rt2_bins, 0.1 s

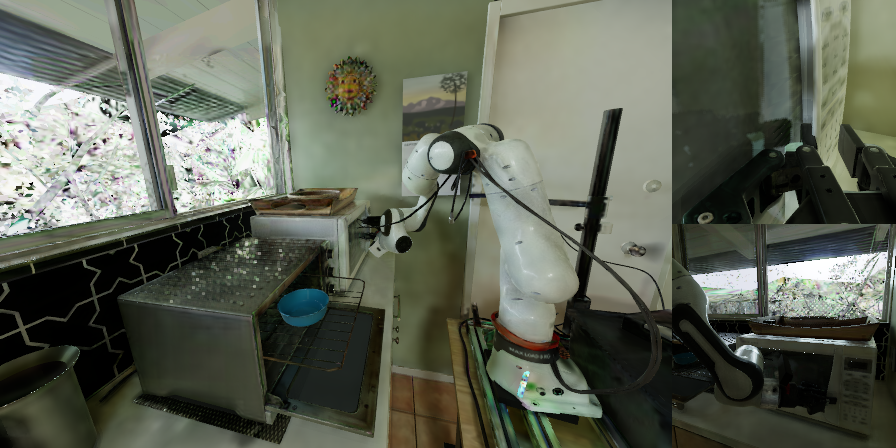R 510 -488 141, 56 -81 -15, -83 -55 -9, 25. Camera 241 661 477, 36 -90 -23, -93 -36 -4

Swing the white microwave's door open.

0 130 130 128 128 128 129 223
